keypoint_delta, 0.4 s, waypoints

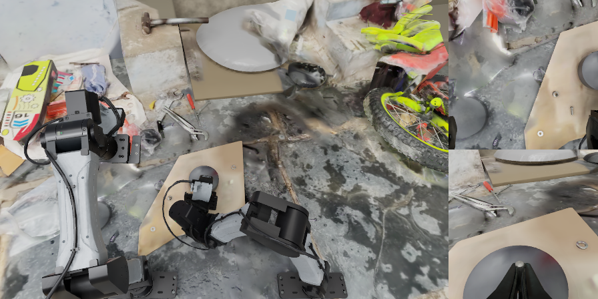R -45 820 437, 9 16 98, 99 5 -10, 5. L -259 603 403, -1 88 47, 100 0 1, 98. Camera 907, 2 82 57, 100 -3 0

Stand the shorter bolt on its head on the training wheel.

R499522503503507499493505501 L500500500
